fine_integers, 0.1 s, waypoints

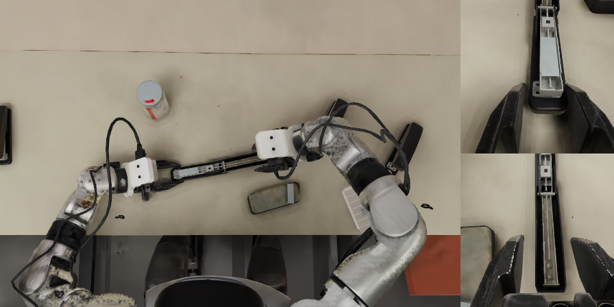R 276 -81 63, -16 65 -74, 98 21 -3, 39. L 243 84 9, 19 -88 -43, -98 -22 1, 29. Camera 153 -2 855, 16 -3 -99, 3 -100 3
27628,-8053,6321,-15750,-19357,-5718,3853,24314,8413,915,17279,-13719,10723,2887

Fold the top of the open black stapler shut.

28486,-10775,3614,-15425,-19269,-6104,3922,24323,8466,873,17272,-13730,10725,0
